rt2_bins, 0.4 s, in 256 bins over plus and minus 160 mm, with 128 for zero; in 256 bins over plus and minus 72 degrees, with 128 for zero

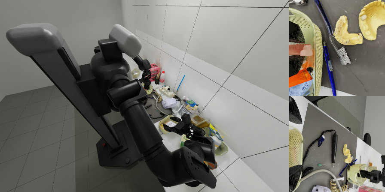R 275 -266 146, -14 85 -51, 99 17 1, 81. L 382 230 36, -1 0 -100, -17 98 1, 22. Camera -59 -503 810, 34 61 -71, 87 -49 0

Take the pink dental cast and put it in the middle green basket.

0 126 116 127 127 128 128 31 127 128 128 128 128 128 246
